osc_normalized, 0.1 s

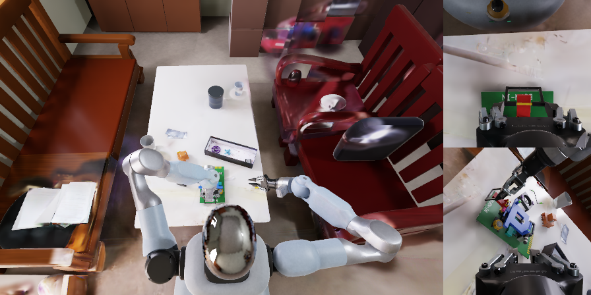R 423 -160 211, 36 71 -60, 68 23 69, 20. L 380 62 87, 3 0 -100, 3 100 0, 67. Camera -90 32 1383, 53 -3 -85, -3 -100 2

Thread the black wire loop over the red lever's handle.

[0.000, 0.000, 0.000, 0.000, 0.000, 0.000, 0.58, 0.012, -0.004, 0.000, -0.003, 0.000, 0.003, 0.51]
